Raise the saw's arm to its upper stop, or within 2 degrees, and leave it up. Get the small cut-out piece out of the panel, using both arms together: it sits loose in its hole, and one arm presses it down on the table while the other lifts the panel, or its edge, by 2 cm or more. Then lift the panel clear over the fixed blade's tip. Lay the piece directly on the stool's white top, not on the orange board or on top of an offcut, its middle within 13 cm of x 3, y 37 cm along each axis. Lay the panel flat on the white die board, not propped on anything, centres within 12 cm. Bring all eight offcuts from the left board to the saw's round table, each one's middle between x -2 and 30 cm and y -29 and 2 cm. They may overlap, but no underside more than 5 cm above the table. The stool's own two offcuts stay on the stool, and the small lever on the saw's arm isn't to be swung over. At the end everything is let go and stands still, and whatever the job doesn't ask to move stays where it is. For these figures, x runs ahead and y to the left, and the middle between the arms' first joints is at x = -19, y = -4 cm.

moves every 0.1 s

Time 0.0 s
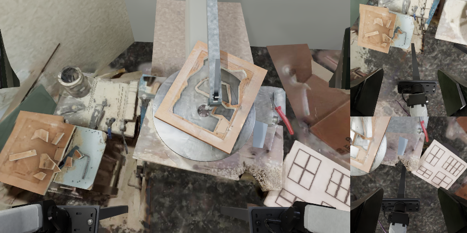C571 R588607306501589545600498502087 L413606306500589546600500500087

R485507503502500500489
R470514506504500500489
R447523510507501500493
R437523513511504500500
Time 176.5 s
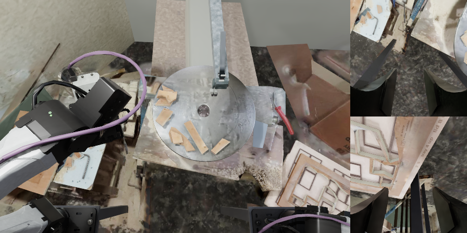C571 R649749225503600500476500403071 L456651293488589544597500526044

L494496492
L495496493
L496496494
L496496494
L496496494
L496496494
L496496494
L496496494
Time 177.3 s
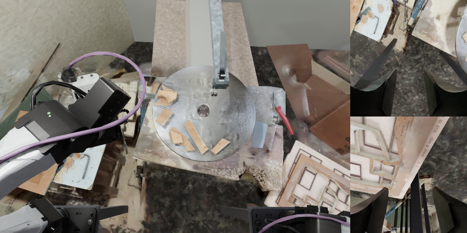C571 R649749225503600500476500403071 L456651293488589544597500526044

L496497495
L497499496
L498500498
hold
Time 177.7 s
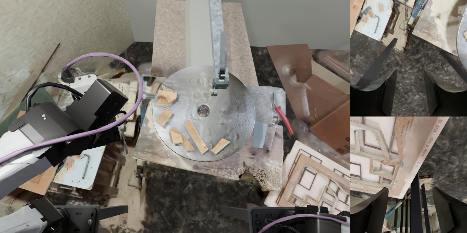C571 R649749225503600500476500403071 L455650291489589544597500525044

hold
hold
hold
hold
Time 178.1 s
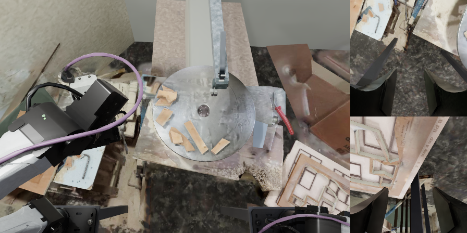C571 R649749225503600500476500403071 L455650291489589543597500525044

hold
hold
hold
hold
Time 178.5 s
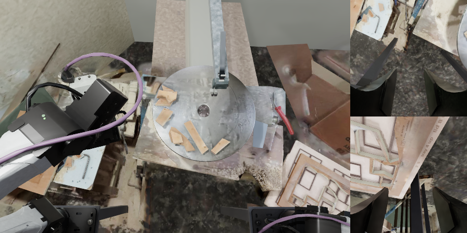C571 R649749225503600500476500403071 L455650291489589543597500525044

hold
hold
hold
hold
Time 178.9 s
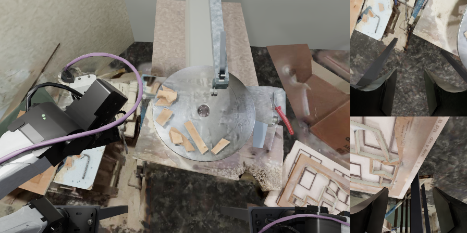C571 R649749225503600500476500403071 L455650291489589543597500525044

done
